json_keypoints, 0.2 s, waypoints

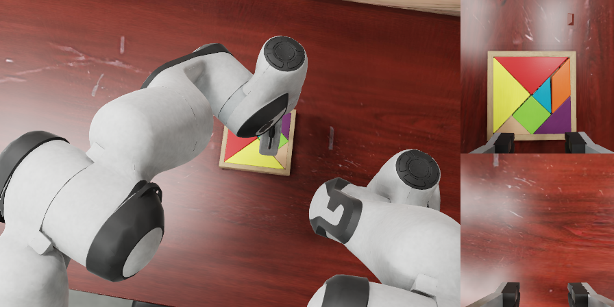R 413 -296 102, 0 0 -100, 8 -100 0, 39. L 571 -57 122, 3 2 -100, 100 7 3, 40. Camera 91 -64 1226, 33 6 -94, 19 -98 0
{"right": {"points": [413.4, -296.3, 221.9, 411.0, -266.4, 101.9, 415.9, -325.7, 101.8]}, "left": {"points": [567.2, -59.2, 242.1, 600.9, -54.8, 123.2, 540.9, -59.1, 121.2]}}

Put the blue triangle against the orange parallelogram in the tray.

{"right": {"points": [413.4, -296.3, 222.1, 410.8, -265.6, 102.2, 415.8, -326.5, 102.0]}, "left": {"points": [569.9, -61.0, 239.5, 599.9, -58.6, 119.3, 538.9, -63.1, 119.6]}}
